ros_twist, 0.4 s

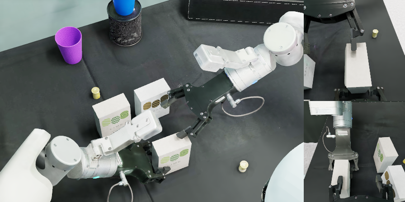R 442 -12 122, -3 86 -50, 100 3 0, 70. L 397 41 43, 2 -77 -64, -100 -3 0, 36. Camera 6 207 961, 50 -19 -85, -36 -93 0

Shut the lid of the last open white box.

right_twist: {linear: {x: 0.000, y: -0.002, z: -0.001}, angular: {x: 0.00, y: 0.00, z: 0.00}}
right_gripper: {position: 0.070}
left_twist: {linear: {x: 0.000, y: 0.000, z: 0.000}, angular: {x: 0.00, y: 0.00, z: 0.00}}
left_gripper: {position: 0.036}
